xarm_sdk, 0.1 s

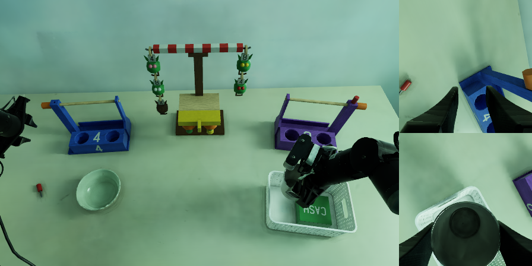R 281 -244 170, 24 26 -94, 81 -58 4, 74. L 438 484 163, 40 6 -91, 88 -30 36, 37. Camera 16 -12 766, 56 1 -83, 0 -100 -2
right.set_servo_cartesian([280.7, -244.2, 170.1, 177.4, -20.6, 55.2])
right.set_gripper_position(631)
left.set_servo_cartesian([437.5, 484.1, 163.2, 158.3, -10.1, 75.3])
left.set_gripper_position(318)

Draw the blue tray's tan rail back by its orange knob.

right.set_servo_cartesian([275.0, -244.7, 169.2, 178.3, -20.5, 55.4])
right.set_gripper_position(442)
left.set_servo_cartesian([469.0, 475.6, 190.7, 150.5, -6.7, 84.4])
left.set_gripper_position(357)
